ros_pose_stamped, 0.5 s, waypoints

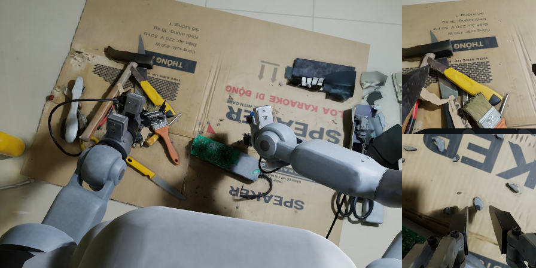R 379 -110 37, 24 8 -97, 32 -95 0, 25. L 415 212 201, 79 -12 -60, -16 -99 -2, 101. Camera 106 16 1176, 22 3 -97, 15 -99 0
right_pose: {position: {x: 0.3786, y: -0.1104, z: 0.0373}, orientation: {x: -0.979, y: -0.159, z: -0.128, w: 0.020}}
right_gripper: {position: 0.0248}
left_pose: {position: {x: 0.4153, y: 0.2124, z: 0.2011}, orientation: {x: 0.890, y: -0.078, z: 0.449, w: 0.028}}
left_gripper: {position: 0.1014}

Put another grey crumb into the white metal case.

right_pose: {position: {x: 0.3817, y: -0.1114, z: 0.0130}, orientation: {x: -0.979, y: -0.157, z: -0.128, w: 0.019}}
right_gripper: {position: 0.0255}
